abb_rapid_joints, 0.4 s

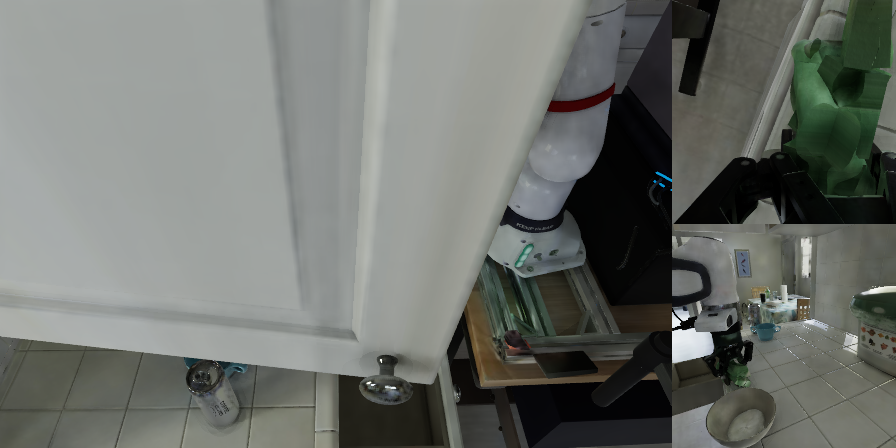R joints -28 15 20 -151 -19 166 81, 421 -29 21, 1 1 -100, 95 32 1, 44. Camera 422 614 819, -3 -66 -75, -100 4 0
MoveAbsJ [-27.7,15.2,19.6,-151.3,-19.2,166.2,80.8], vmax, fine, tool0;
g_MoveTo 44.2;

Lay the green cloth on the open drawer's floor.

MoveAbsJ [-29.6,12.5,23.2,-149.5,-15.1,161.1,77.8], vmax, fine, tool0;
g_MoveTo 0.0;
